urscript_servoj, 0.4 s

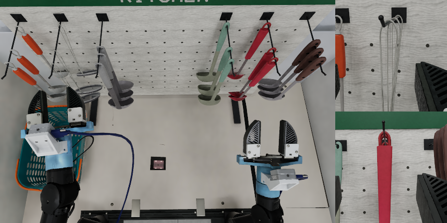R joints 10 43 -42 24 -25 -26, 291 -274 474, 91 -1 42, -1 -100 -1, 59. L joints -17 62 -75 72 23 -67, 374 274 512, 98 11 15, 12 -99 -1, 57. Camera 148 4 1021, 32 -2 -95, -2 -100 1
servoj([0.1718, 0.7442, -0.7245, 0.4178, -0.4292, -0.4584]) # right
rq_move(98) # right
servoj([-0.3023, 1.0850, -1.3074, 1.2482, 0.4023, -1.1628]) # left
rq_move(102) # left

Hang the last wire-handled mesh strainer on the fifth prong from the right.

servoj([0.1733, 0.7447, -0.7239, 0.4341, -0.4128, -0.4777]) # right
rq_move(94) # right
servoj([-0.2138, 0.9743, -1.2439, 0.8023, 0.3012, -0.7570]) # left
rq_move(96) # left
